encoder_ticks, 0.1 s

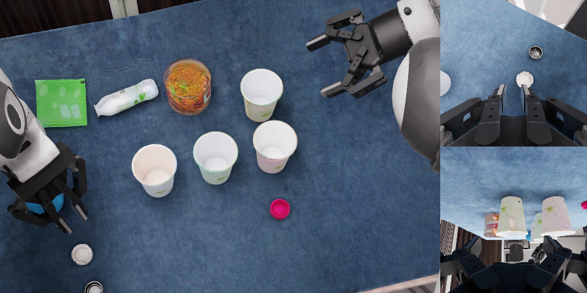R joints -11 35 -14 -107 60 95 -12, 559 -282 110, 1 87 -50, -100 1 0, 84. L joints 9 14 -14 -135 -16 124 108, 398 156 76, -41 -25 -88, -54 84 1, 22. Camera 22 -1 1038, 42 -9 -90, -21 -98 0
1927,2449,1889,836,2734,3134,1912,84,2152,2207,1887,512,1866,3456,3282,22

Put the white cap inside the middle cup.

1928,2449,1888,835,2734,3134,1912,85,2158,2237,1889,523,1875,3460,3322,22
